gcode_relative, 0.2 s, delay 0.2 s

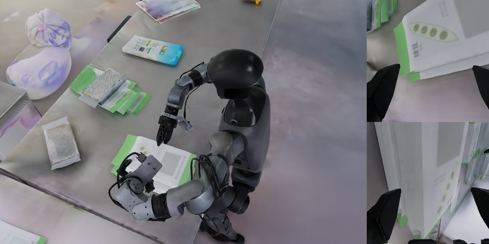R 232 118 114, -6 81 -58, -5 58 81, 82. L 229 267 162, 28 -65 -70, -86 16 -49, 81. Camera -53 554 950, 25 -53 -81, -91 -42 0

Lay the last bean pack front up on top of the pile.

T1 G91 G1 X0.1 Y11.6 Z-0.8 A-0.2 B0.0 C-0.2 S81.5
T2 G91 G1 X0.0 Y0.0 Z0.0 A0.0 B0.0 C0.0 S81.8
